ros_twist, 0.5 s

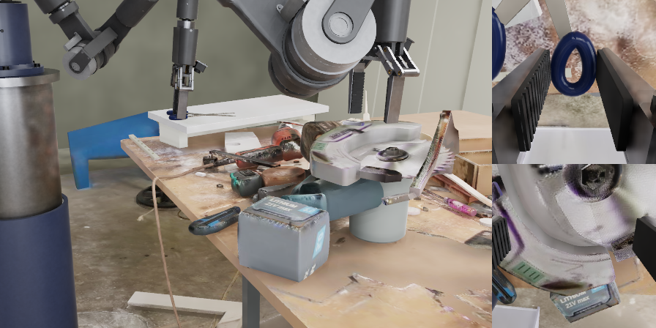R 456 -426 193, -3 0 -100, -3 -100 0, 74. L 394 171 116, -11 1 -99, -15 -99 0, 29. Camera -109 -1064 348, 47 84 -26, 88 -48 0

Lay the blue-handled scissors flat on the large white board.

right_twist: {linear: {x: 0.000, y: 0.000, z: 0.000}, angular: {x: 0.00, y: 0.00, z: 0.00}}
right_gripper: {position: 0.074}
left_twist: {linear: {x: 0.070, y: 0.158, z: 0.000}, angular: {x: 0.05, y: 0.02, z: -0.67}}
left_gripper: {position: 0.000}
